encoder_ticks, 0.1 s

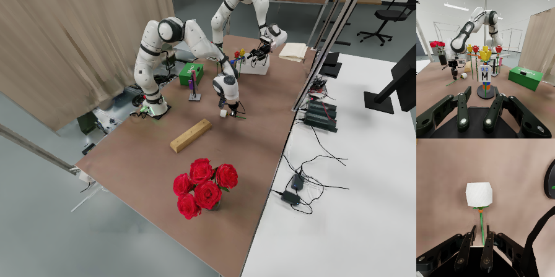R joints 42 34 -26 -115 51 147 146, 590 -310 40, 8 25 -96, -25 94 23, 31. L joints 14 39 -35 -98 -50 102 127, 507 145 240, -48 -84 -27, -87 49 1, 62. Camera 871 -1132 882, -33 50 -80, 86 50 -5
2531,2436,1758,739,2623,3716,3708,31,2202,2492,1649,930,1478,3206,3489,62

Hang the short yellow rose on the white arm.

2507,2469,1791,760,2673,3748,3667,30,2202,2492,1649,930,1478,3206,3489,62
